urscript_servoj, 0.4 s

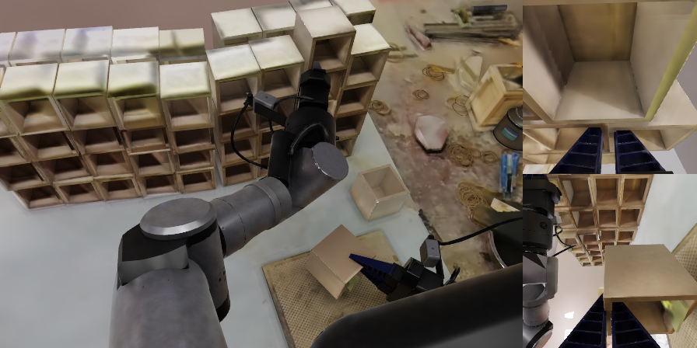R joints 6 -40 48 -84 -18 -46 1, 276 -90 132, 78 63 -1, -1 0 -100, 7. L joints -66 15 -73 -61 131 -44 64, 613 -114 311, 93 -36 0, 0 0 100, 14. Camera 51 188 806, 55 -20 -81, -29 -96 4
servoj([0.0993, -0.6918, 0.8389, -1.4597, -0.3073, -0.8000, 0.0138]) # right
rq_move(237) # right
servoj([-1.1570, 0.2622, -1.2746, -1.0729, 2.2897, -0.7600, 1.1099]) # left
rq_move(220) # left

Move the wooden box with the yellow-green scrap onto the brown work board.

servoj([0.1435, -0.6808, 0.8194, -1.4491, -0.2475, -0.7981, 0.0405]) # right
rq_move(255) # right
rq_move(255) # left
